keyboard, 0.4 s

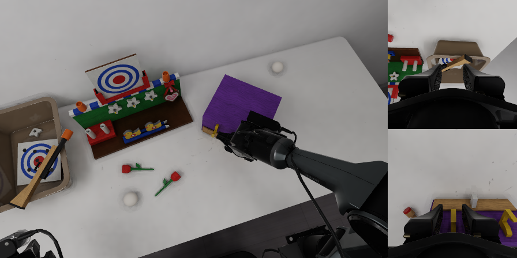R 137 690 229, 12 97 23, -89 1 45, 32. L -343 558 -34, -31 78 55, -89 -3 -46, 32. Camera 767, 0 92 39, 100 0 0

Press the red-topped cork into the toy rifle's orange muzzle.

R> a2 r36 s10 j1 z6
